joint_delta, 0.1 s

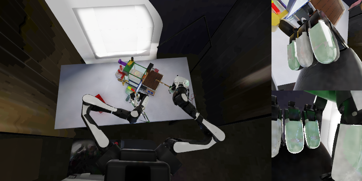R joints 20 -36 30 -58 -79 4, 385 -246 243, 34 62 -71, -87 50 2, 18, tips 45 99 72, 49 54 77, 24 79 11, 36 79 -5, 51 78 -21. L joints 16 -87 27 75 73 59, 340 29 179, 49 52 -70, 53 -82 -24, 15, tips 20 -96 66, 22 -53 69, 16 -78 7, 32 -76 -5, 50 -74 -17. Camera 6 18 1191, 35 0 -94, 1 -100 1

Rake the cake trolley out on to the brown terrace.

R417423543477532557482t500500500i500500500 L498504498492509505485t500500500m500500500r500500500l500500500
